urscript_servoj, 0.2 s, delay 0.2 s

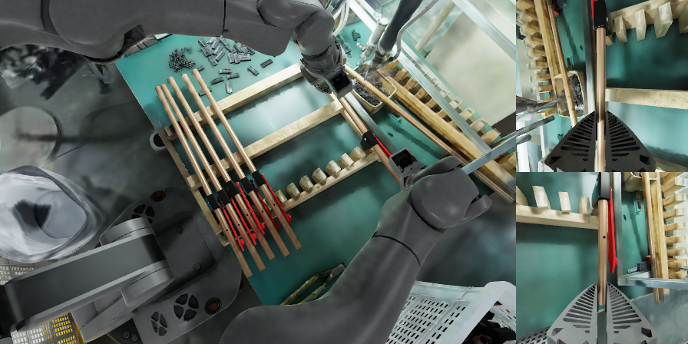R joints 43 -24 -120 -45 29 -17 49, 758 -263 109, 36 -1 -93, 93 -2 36, 14. L joints -38 2 116 -31 -29 24 -50, 766 90 108, 40 -2 -92, -92 2 -40, 15. Camera 353 -215 850, 15 25 -96, 86 -51 0
servoj([0.7455, -0.4178, -2.0999, -0.7900, 0.5032, -0.2980, 0.8639]) # right
rq_move(224) # right
servoj([-0.6576, 0.0387, 2.0228, -0.5411, -0.5021, 0.4235, -0.8728]) # left
rq_move(224) # left

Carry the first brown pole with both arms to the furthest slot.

servoj([0.6603, -0.3668, -2.0907, -0.6756, 0.4971, -0.2464, 0.8388]) # right
rq_move(232) # right
servoj([-0.5491, -0.0414, 1.9908, -0.3478, -0.4486, 0.3346, -0.8586]) # left
rq_move(231) # left
